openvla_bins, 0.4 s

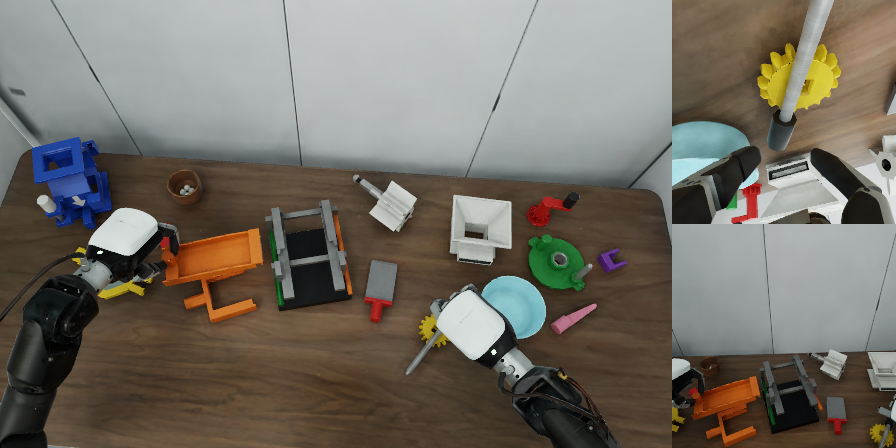R 214 160 971, 18 -15 97, -86 -50 8, 37, tips -6 128 182, -7 183 178, -16 123 108, -30 128 112, -51 130 118. L -297 60 967, 28 47 84, 54 -80 26, 19, tips 45 141 167, 43 178 162, 39 129 100, 54 131 101, 76 130 103. Camera 1005, 0 -44 -90

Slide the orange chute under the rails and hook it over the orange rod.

128 128 128 128 128 128 116 128 128 128 128 128 128 128 128 128 128 128 128 128 128 128 145 127 131 128 128 128 0 128 128 128 128 128 128 128 128 128 128 128 128 128 128 128
